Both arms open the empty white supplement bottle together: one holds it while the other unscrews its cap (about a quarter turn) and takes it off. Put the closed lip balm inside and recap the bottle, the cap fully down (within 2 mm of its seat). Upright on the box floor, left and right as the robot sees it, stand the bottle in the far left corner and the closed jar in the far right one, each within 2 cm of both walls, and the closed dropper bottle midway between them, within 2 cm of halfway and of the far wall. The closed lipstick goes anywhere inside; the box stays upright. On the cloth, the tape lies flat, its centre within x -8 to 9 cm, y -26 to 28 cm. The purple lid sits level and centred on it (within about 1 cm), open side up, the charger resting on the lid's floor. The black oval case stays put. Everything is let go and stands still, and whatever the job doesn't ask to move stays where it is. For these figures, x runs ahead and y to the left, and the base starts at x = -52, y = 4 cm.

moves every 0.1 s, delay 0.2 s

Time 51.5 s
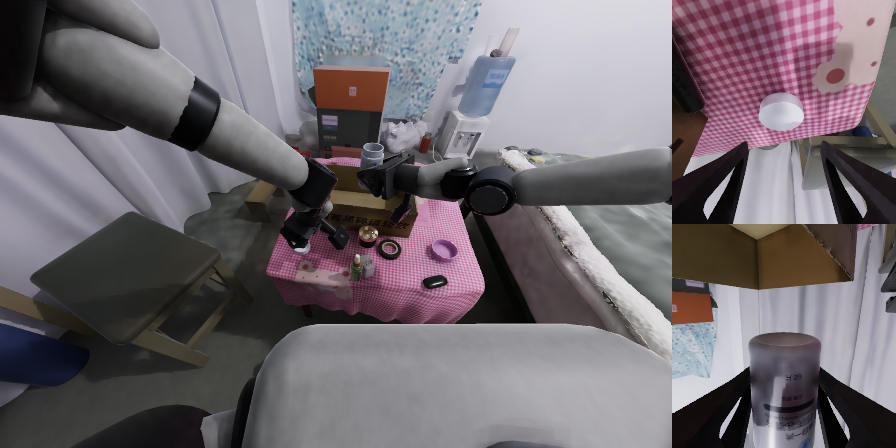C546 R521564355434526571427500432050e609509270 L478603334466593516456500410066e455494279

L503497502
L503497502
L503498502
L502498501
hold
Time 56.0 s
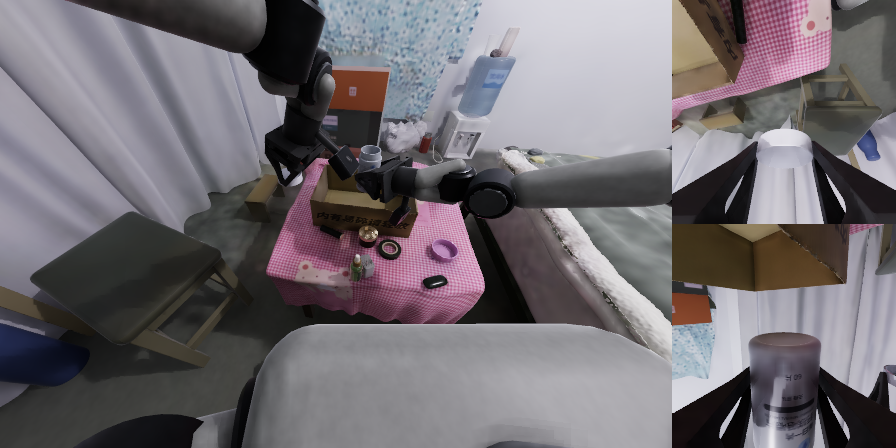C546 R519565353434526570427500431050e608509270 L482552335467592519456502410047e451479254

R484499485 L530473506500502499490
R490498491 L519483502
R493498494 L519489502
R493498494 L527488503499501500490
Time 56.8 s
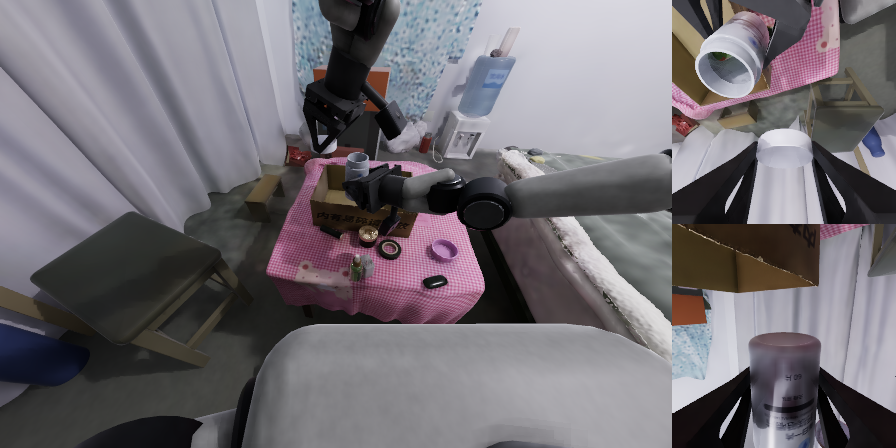C546 R512565345434527570427500431050e608509270 L500540339468593520453502412047e462476259

R501497502 L528489504
R501497502 L525493502
R501498502 L513497501499500500490e516497500
R501498501 L510503501e514497499
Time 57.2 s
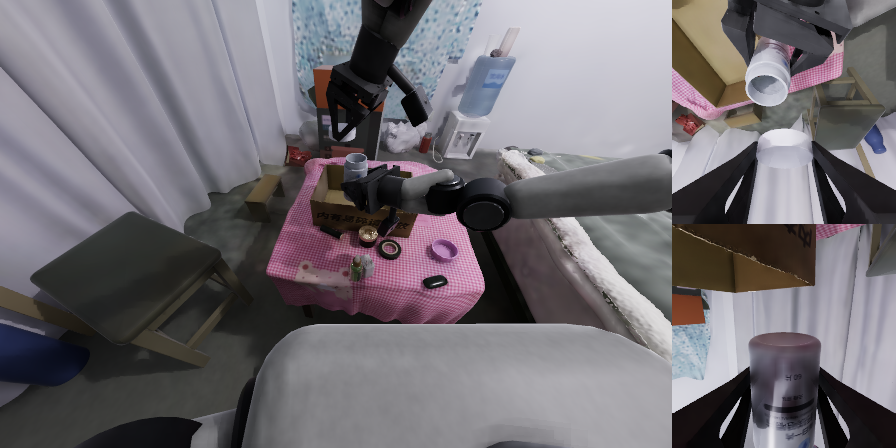C546 R512565345434527570427500431050e607508270 L509535341467592520452502412047e468475261

R500499501 L509507501
L511506501
L509506501500501500490
L506504501
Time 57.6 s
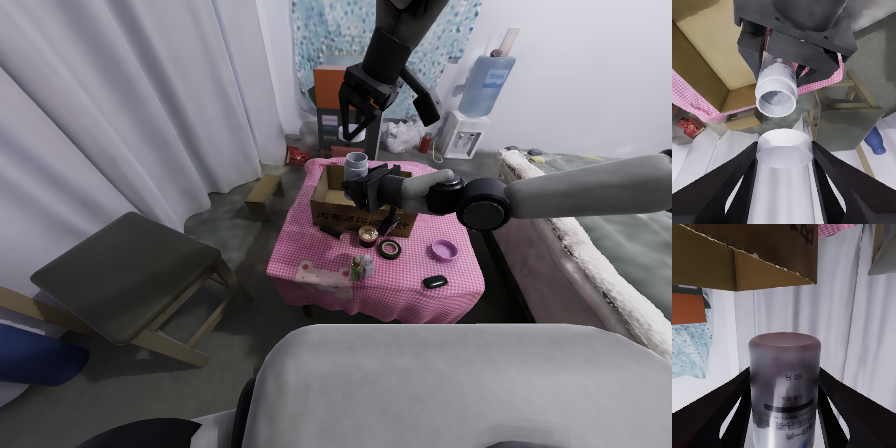C546 R512565345434526571427500432050e607508270 L513537341467593519452501413047e472475262

L503505500e508498497
L501507500e508498497
L499508500
L502506500
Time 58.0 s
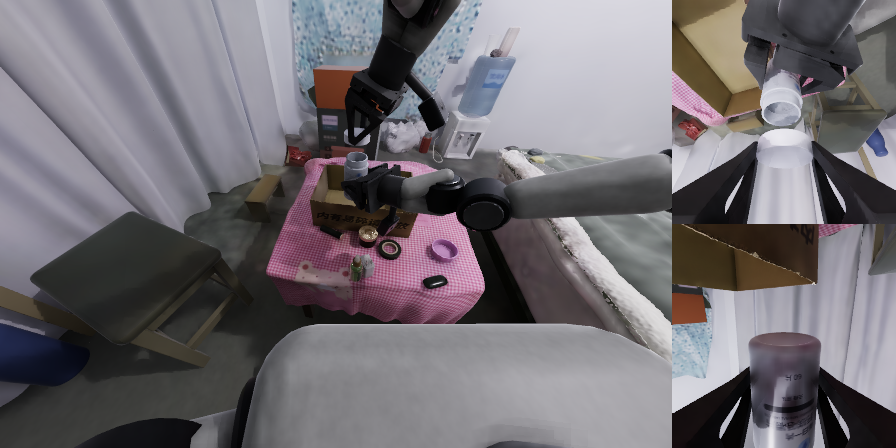C546 R512564345434526571427500432050e607508270 L513540342468593518452501412047e474475263

L501504499
L501504498
L500503499
L500502499
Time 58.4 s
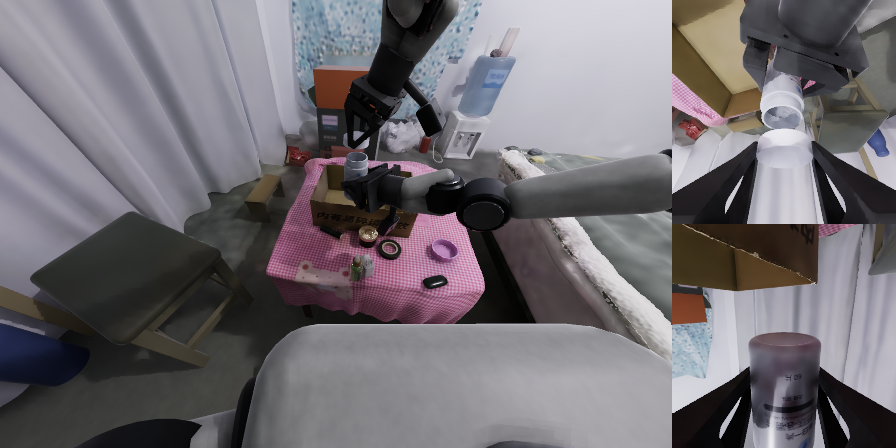C546 R512564345434526571427500432050e607508270 L514540342468593519451501413047e475475263

L500502499
L500502499
hold
hold
hold
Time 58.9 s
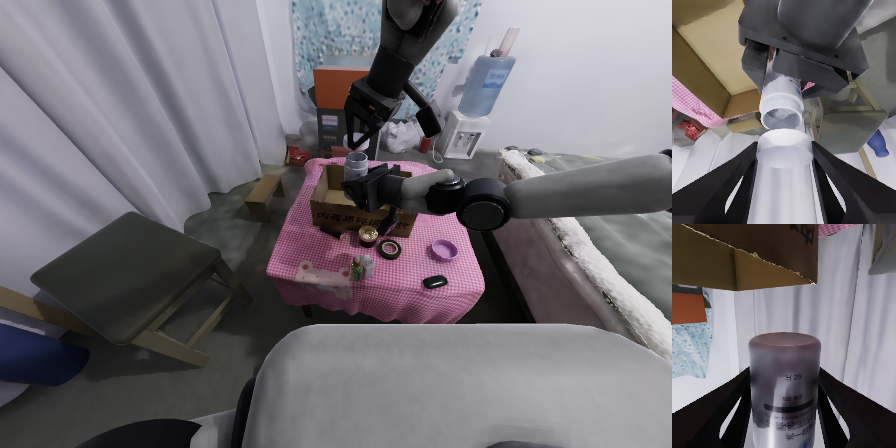C546 R512564345434526571427500432050e607508270 L514541342468593519451501413047e474475263

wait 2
L500506502497500494490
L499513505493500488490
L497513504493500488490
L496509503495499491490
L501504501498500495490
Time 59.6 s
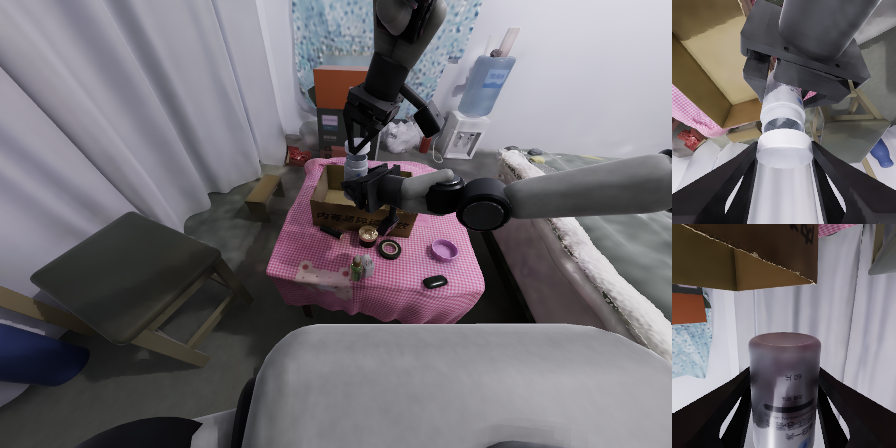C546 R512564345434526571427500432050e607508270 L513545342478597513452501412047e472476265

L503503501
L503504500
L504504498
L505502498500500501490
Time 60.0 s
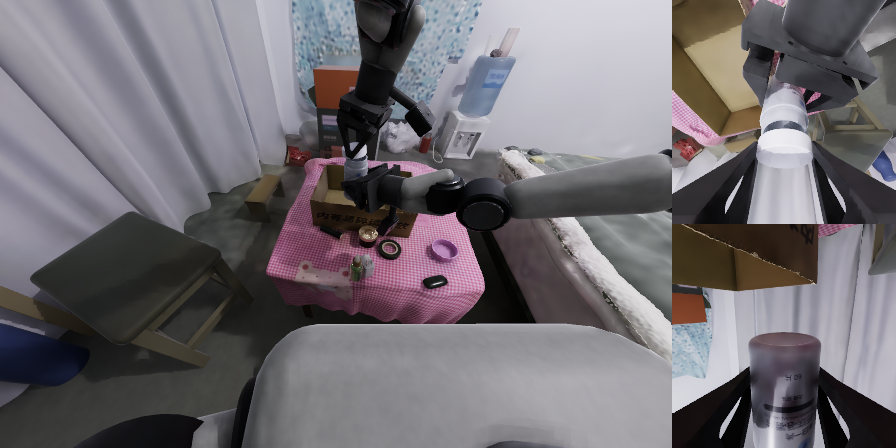C546 R512564345434526571427500432050e607508270 L513546343481597512452502412047e470477266

L505502498501500503490
L503503499503501507490
L501504499505501510490
L501505499505501510490
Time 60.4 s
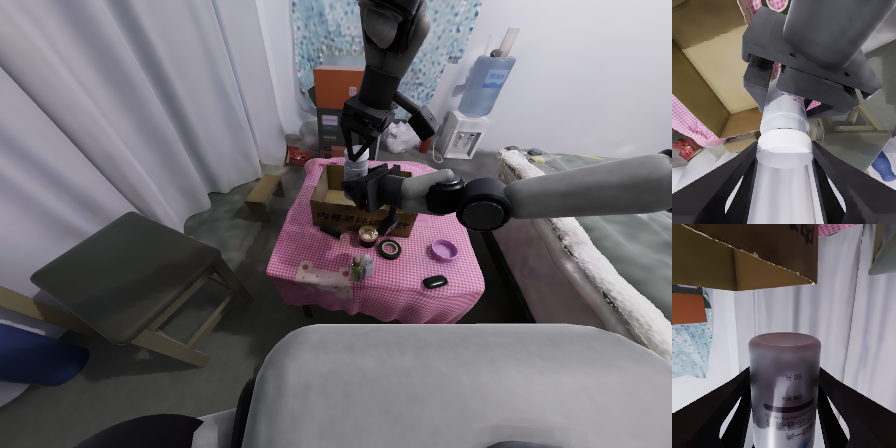C546 R512565345434526571427500432050e607508270 L515548342478597513453501412047e472477266

L500506500504501508490
L500506500502501504490
L500506500
L500506500
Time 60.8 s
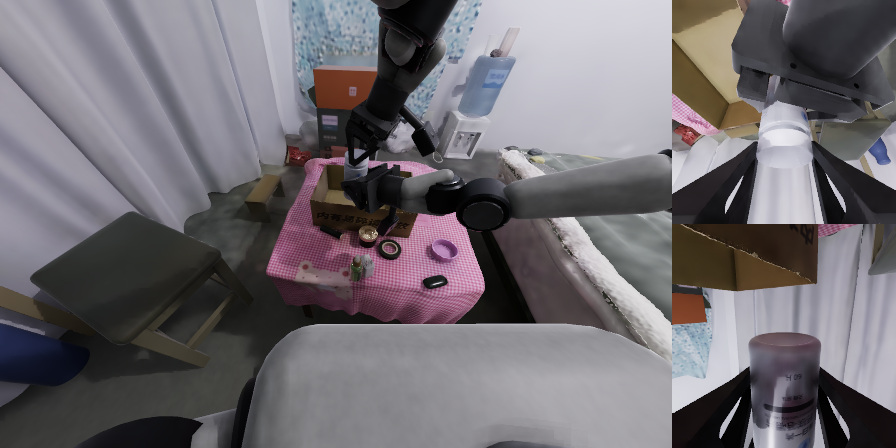C546 R512565345434526571427500432050e607508270 L515550342468593518452501412047e476477266

L500508500
L499505501500504501490
L499503501500508501490
R500497500 L499502501500513500490
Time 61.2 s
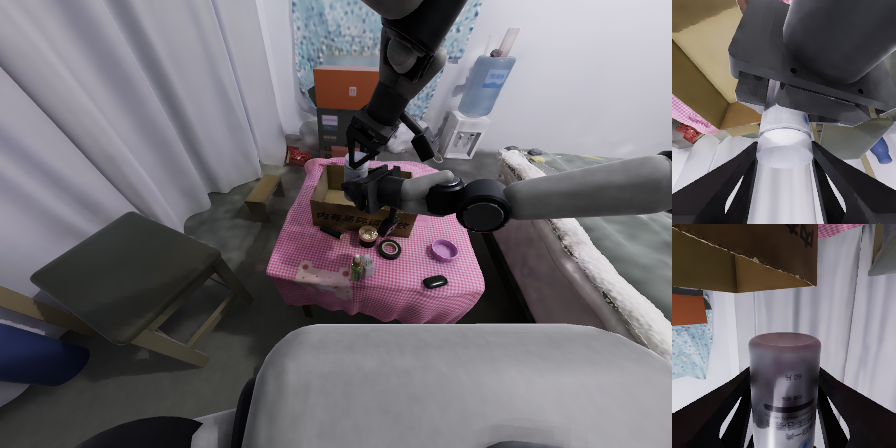C546 R512565345435527571427500432050e607509270 L515551342468593520451502413047e475477266

R499497500 L499502501500517500490
R498497500 L498501501500520500490
R499497500 L498501501500520500490
R499497500 L498501501500520500490
